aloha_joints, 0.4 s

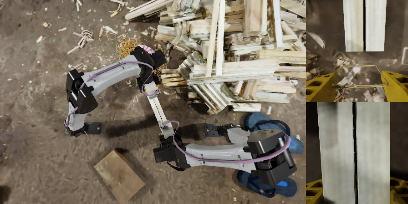R joints 104 104 59 -41 21 80, -19 -81 28, 34 14 -93, 39 -92 0, 47. L joints -53 133 115 -74 16 103, 232 19 73, -23 -13 -96, -42 91 -3, 59. Camera 47 -5 715, 16 1 -99, 2 -100 -1
[-0.924, 2.323, 2.007, -1.290, 0.275, 1.795, 0.63, 1.815, 1.818, 1.023, -0.714, 0.374, 1.401, 0.50]

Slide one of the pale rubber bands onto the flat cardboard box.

[-0.926, 2.366, 2.001, -1.277, 0.250, 1.812, 0.55, 1.813, 1.822, 1.023, -0.716, 0.423, 1.406, 0.37]
